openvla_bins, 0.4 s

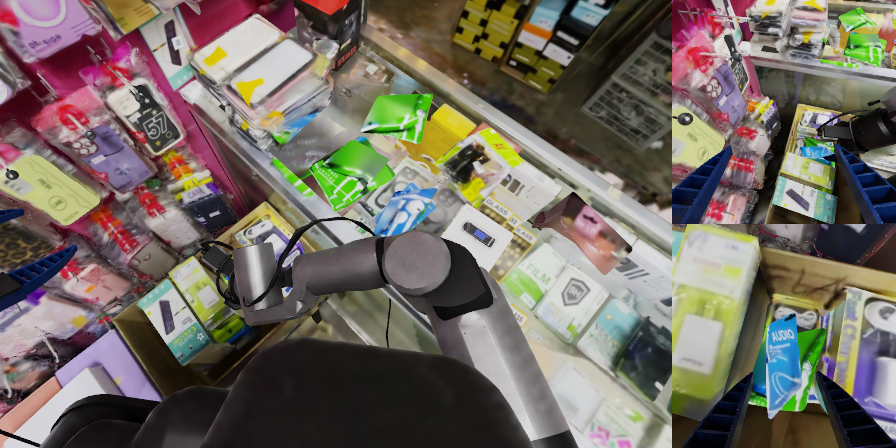R -217 136 798, -36 12 93, 56 -77 32, 64. L -401 16 452, 42 -41 81, 86 46 -21, 102. Camera 587, 0 -39 -92

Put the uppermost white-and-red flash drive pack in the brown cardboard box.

131 127 121 128 128 128 160 128 128 128 128 128 128 255
